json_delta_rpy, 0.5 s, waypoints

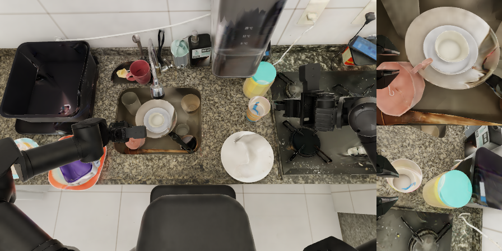R 486 -304 315, 49 19 -85, 16 -98 -13, 29. L 457 285 89, 38 -15 -91, -92 -8 -37, 23. Camera 150 -1 1048, 33 3 -94, 1 -100 -2

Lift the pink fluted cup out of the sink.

{"right": {"position": {"x": 0.1, "y": -0.3, "z": -0.9}, "rotation": {"roll": 0.4, "pitch": 0.0, "yaw": 0.1}, "grip": 0.28}, "left": {"position": {"x": 5.7, "y": -1.9, "z": -19.8}, "rotation": {"roll": -0.4, "pitch": 0.1, "yaw": -0.1}, "grip": 0.00}}
